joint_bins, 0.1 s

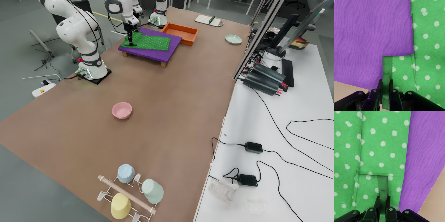R joints 6 -43 80 -156 60 129 3, 69 -165 116, 0 0 -100, 56 -83 0, 12. L joints -2 -71 -92 -138 -77 105 -68, -33 70 105, 1 1 -100, 38 -93 0, 12. Camera 831 -1084 771, -21 54 -82, 89 45 6

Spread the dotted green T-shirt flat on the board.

132 125 119 131 121 120 134 0 126 129 131 126 130 127 130 0
